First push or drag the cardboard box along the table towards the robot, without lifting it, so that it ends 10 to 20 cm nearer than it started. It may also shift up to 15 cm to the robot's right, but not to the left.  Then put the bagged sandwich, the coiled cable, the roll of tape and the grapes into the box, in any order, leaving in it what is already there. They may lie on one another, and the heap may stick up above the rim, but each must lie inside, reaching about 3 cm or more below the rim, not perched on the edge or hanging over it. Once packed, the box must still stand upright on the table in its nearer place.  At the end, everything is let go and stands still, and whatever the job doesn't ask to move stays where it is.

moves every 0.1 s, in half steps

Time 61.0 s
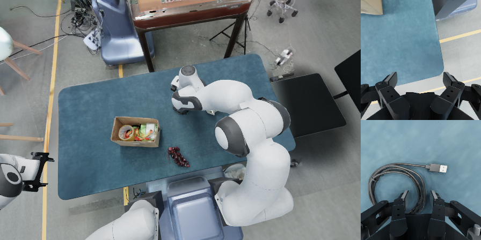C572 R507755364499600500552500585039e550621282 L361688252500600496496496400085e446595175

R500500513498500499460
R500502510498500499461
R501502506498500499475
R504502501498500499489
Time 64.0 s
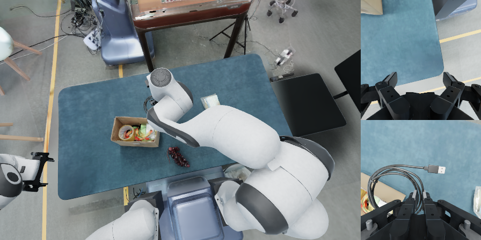C572 R475703338492598519590499544009e552596244 L361688252500600496496496400085e446595175

R445484419513526506491
R445488419513526506491
R445490419515526507491
R445492419515524507491
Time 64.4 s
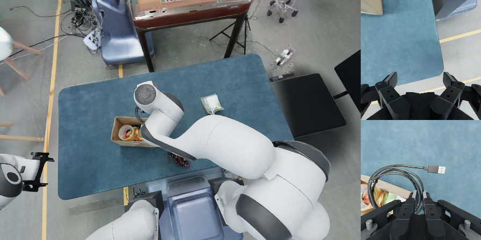C572 R465703328494597525595498532009e551596241 L361688252500600496496496400085e446595175

R445492419515524507491
R446492420514524509491
R446492423512524507491
R453494428511522506491
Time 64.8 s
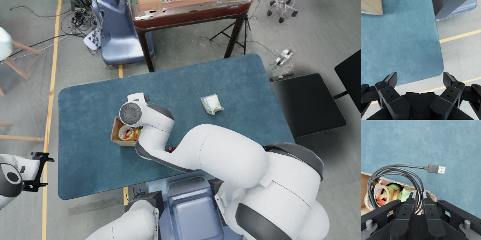C572 R455703318495595531598498521009e549596240 L361688252500600496496496400085e446595175

R464496443509516505491
R471498450507516503491
R474498459507518503491
R475498464509518502491
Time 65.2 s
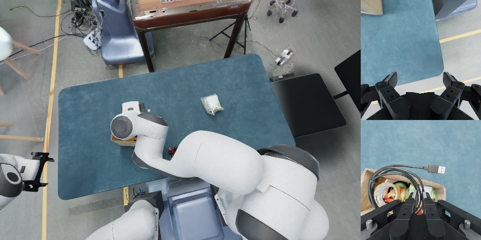C572 R451703311496594535599499513009e548596238 L361688252500600496496496400085e446595175

R475498467506516502491
R479498475504512501491
R482498478506512502491
R484498482506516502491
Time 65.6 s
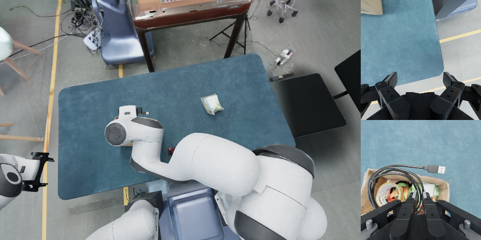C572 R448703309498593538600499507009e546596239 L361688252500600496496496400085e446595175

R482498478509518502491
R482498475509518502491
R479496472509518502491
R483496476506514502491
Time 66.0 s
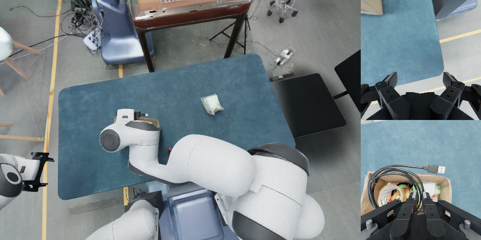C572 R447703307501591541600499499009e545597239 L361688252500600496496496400085e446595175

R487496481503510503491
R492496488503506503491
R495496491
R496496489
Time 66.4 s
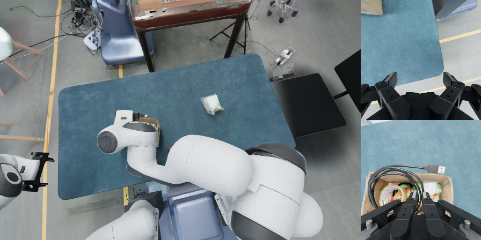C572 R446703306502591541600499497009e544597239 L361688252500600496496496400085e446595175

R496496489
R496496489
R499496492
R501498496
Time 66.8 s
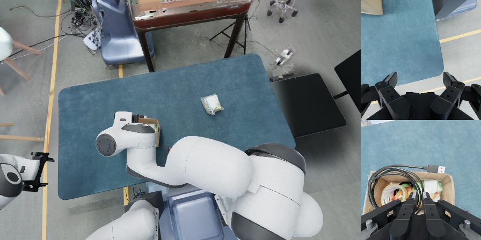C572 R445703305502591542600500496009e544597239 L361688252500600496496496400085e446595175

hold
R504498501
R504498501
R504498501
R504498501
R504498501
R504498501
R504498501
R504498501
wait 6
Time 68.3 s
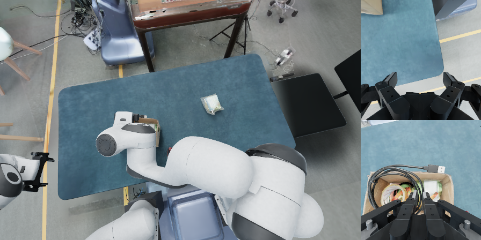C572 R445703305502591542600500495009e544597239 L361688252500600496496496400085e446595175

hold
hold
hold
R496526499
R497550497
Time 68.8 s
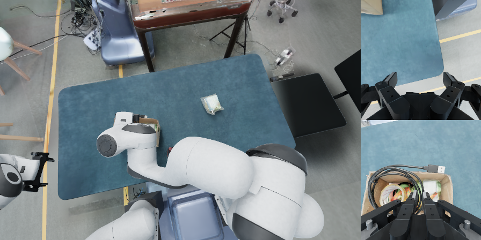C572 R446703305503590543600499496009e544597239 L361688252500600496496496400085e446595175

R494572495
R488588493
R483594492
R481588495
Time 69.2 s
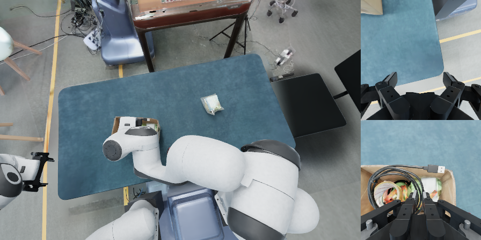C572 R447713304503590544600498496009e542598242 L361688252500600496496496400085e446595175

R481570498
R482558501492500504491
R483548502492500504491
R482542503492500504491
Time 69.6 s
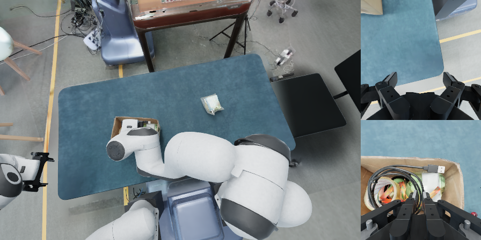C572 R447720303503591542600498496009e540600245 L361688252500600496496496400085e446595175

R482538503492502504491
R482532503492502504491
R482532506486502504491
R482534506479502504491
